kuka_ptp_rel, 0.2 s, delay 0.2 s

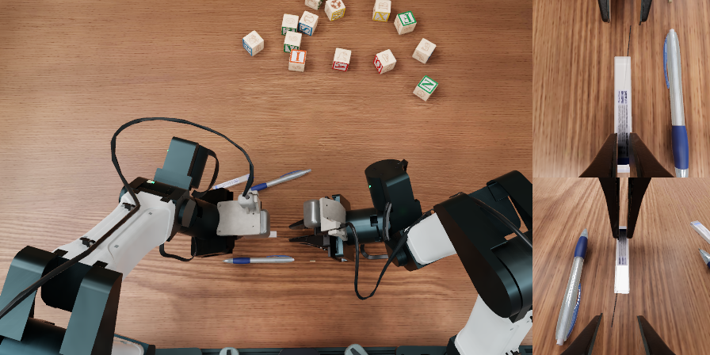R joints 24 110 24 37 -58 -44, 218 -4 31, -1 91 -42, 100 1 0, 22. L joints -18 90 38 -28 33 70, 220 90 37, -2 -56 -83, -100 0 2, 10. Camera 30 54 898, 32 -1 -95, -1 -100 0

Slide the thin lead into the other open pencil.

R: PTP_REL {A1 0.32, A2 0.29, A3 -0.17, A4 0.94, A5 0.27, A6 0.43}
L: GRIP(7.4)
